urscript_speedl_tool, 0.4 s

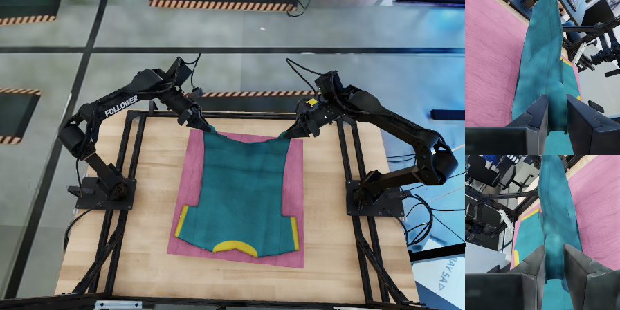R 174 754 423, -85 42 -33, 9 72 69, 12. L -75 755 448, 76 42 -49, -5 -72 -69, 12. Camera 1034, 0 90 43, 100 0 0

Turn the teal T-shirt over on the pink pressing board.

speedl(in_tool([-0.007, 0.044, 0.008, 0.02, 0.00, 0.03]), a=5) # right
rq_move(255) # right
speedl(in_tool([-0.010, -0.044, 0.007, -0.03, 0.01, -0.03]), a=5) # left
rq_move(255) # left
